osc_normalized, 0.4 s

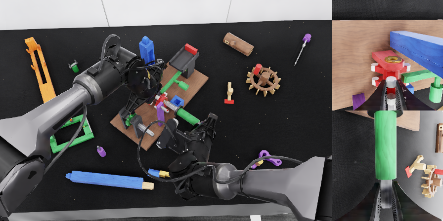R 289 -94 57, 73 -27 -63, 50 -42 76, 11. L 380 29 81, 26 -22 -94, 72 -61 34, 9. Camera 2 -3 704, 47 0 -88, -4 -100 -2

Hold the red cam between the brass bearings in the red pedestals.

[0.033, 0.048, 0.002, 0.019, 0.014, 0.007, 1.00, -0.001, -0.002, -0.004, 0.007, -0.004, -0.006, 1.00]
